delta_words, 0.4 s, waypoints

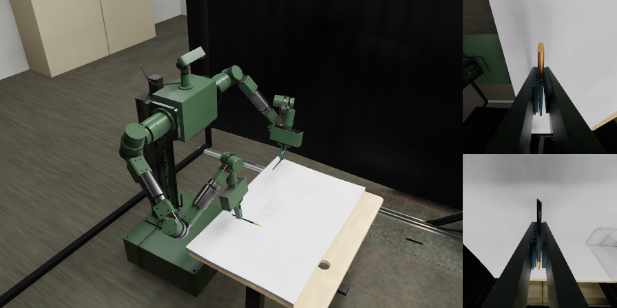R 33 1206 1296, 18 98 -11, 50 1 87, 5. L 259 1177 1695, -11 98 -19, 86 0 -51, 6. Base. Head 0 50. Camera 1280, 0 56 83, 100 0 0

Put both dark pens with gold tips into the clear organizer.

R right 15 up 61 away 9 tipaway 11 cw 8 close 5 L left 5 up 53 near 32 tipnear 11 cw 21 tipright 7 close 6 B500500500 E500500
